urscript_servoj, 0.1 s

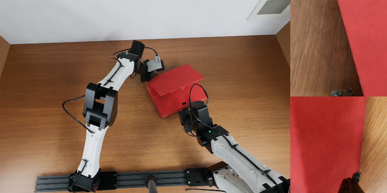R joints 18 70 23 -6 -2 87, 271 -151 53, 56 22 -80, -74 -30 -60, 0. L joints -22 145 120 -45 37 55, 483 -47 38, 4 -66 -75, -99 -11 4, 0. Camera 68 20 797, 37 -1 -93, -4 -100 -1
servoj([0.3148, 1.2178, 0.4051, -0.1121, -0.0368, 1.5182]) # right
rq_move(255) # right
servoj([-0.3762, 2.5281, 2.1015, -0.7857, 0.6460, 0.9625]) # left
rq_move(255) # left

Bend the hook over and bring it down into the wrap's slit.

servoj([0.3212, 1.2783, 0.4331, -0.0929, -0.0194, 1.5423]) # right
